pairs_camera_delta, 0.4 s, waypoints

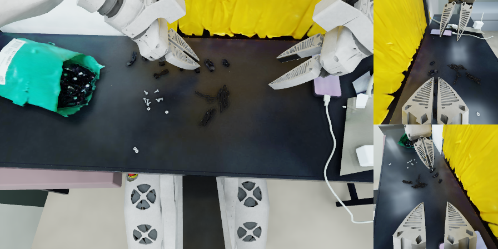R 221 -126 563, -46 15 88, 36 -87 34, 69. L 17 -159 609, 61 25 75, 8 93 -37, 11. Camera 549, -1 -37 -93

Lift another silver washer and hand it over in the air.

R: position x=+0 y=+0 z=+0 grip=-1 | L: position x=-54 y=+32 z=-64 rotation rx=+1.0 ry=+4.6 rz=+22.7 grip=+2
